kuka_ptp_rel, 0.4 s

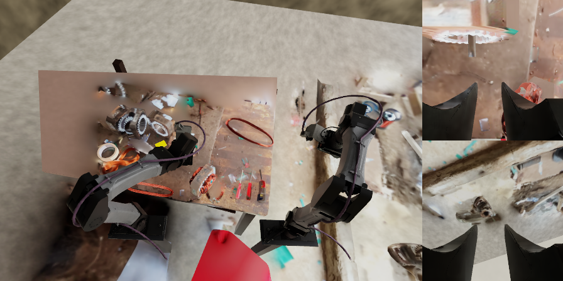R joints -25 86 87 -77 0 -92, 263 -472 223, 23 -11 -97, 89 -38 25, 35. L joints -43 75 51 -29 -24 -32, 268 131 131, 68 -8 -73, -7 -100 5, 30. Camera -182 15 982, 53 1 -85, 3 -100 1

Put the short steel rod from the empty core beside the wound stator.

R: GRIP(33.9)
L: PTP_REL {A1 3.06, A2 2.04, A3 -3.36, A4 6.99, A5 1.38, A6 3.11}
L: GRIP(29.6)
